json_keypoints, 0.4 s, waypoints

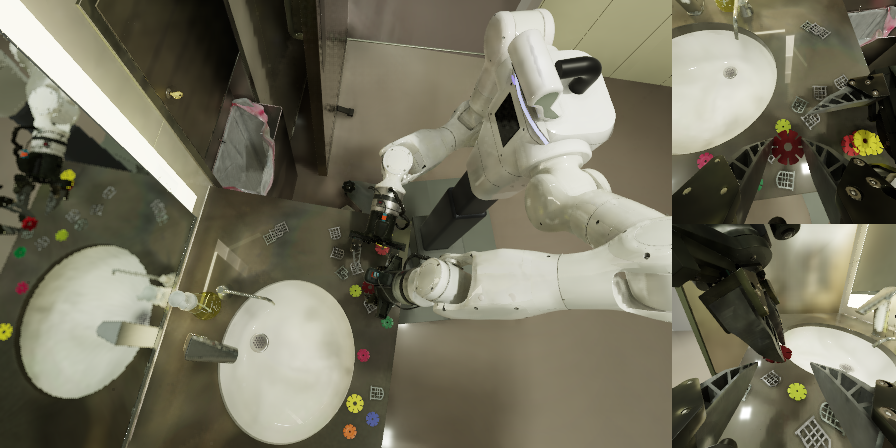R 374 255 91, 34 92 -22, 94 -34 0, 57. L 378 295 96, 39 -18 -90, -40 -92 1, 38. Camera 479 437 1071, -3 -31 -95, -100 10 0
{"right": {"points": [333.8, 145.3, 117.7, 337.8, 268.6, 91.5, 410.5, 241.9, 91.4]}, "left": {"points": [331.2, 316.4, 204.9, 366.1, 268.1, 96.8, 389.1, 321.0, 96.0]}}

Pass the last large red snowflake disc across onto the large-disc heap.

{"right": {"points": [334.6, 151.3, 114.3, 339.9, 274.9, 89.6, 412.4, 247.4, 89.5]}, "left": {"points": [330.3, 303.0, 207.8, 366.7, 257.3, 99.7, 387.1, 306.0, 98.9]}}
